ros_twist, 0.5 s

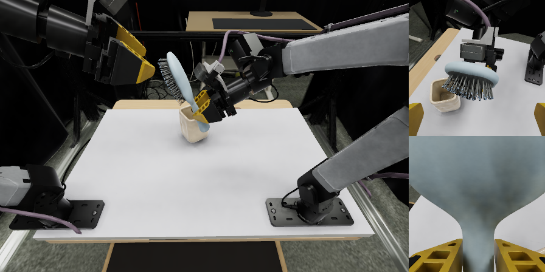R 183 -31 183, -19 88 -44, 98 21 0, 24. L 146 63 333, 30 -83 -47, -93 -36 2, 94. Camera -198 -43 473, 71 -2 -70, -1 -100 1

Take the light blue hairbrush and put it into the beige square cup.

right_twist: {linear: {x: -0.003, y: 0.020, z: 0.005}, angular: {x: 0.10, y: 0.02, z: 0.00}}
right_gripper: {position: 0.000}
left_twist: {linear: {x: 0.002, y: -0.008, z: -0.004}, angular: {x: -0.03, y: -0.03, z: -0.10}}
left_gripper: {position: 0.094}
